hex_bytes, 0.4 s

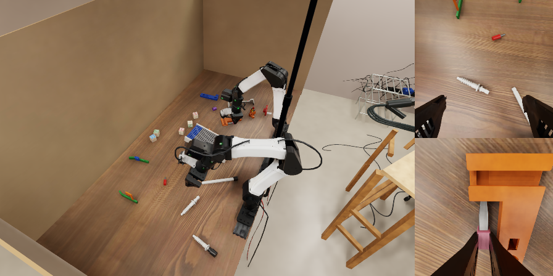R 173 1031 1146, -1 100 -1, -17 1 99, 13. L -67 843 598, -48 87 15, 31 0 95, 91. Camera 1046, 0 72 70, 100 0 0

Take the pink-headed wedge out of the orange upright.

7E27F083B81D7CA81CFFF800800800800800800000
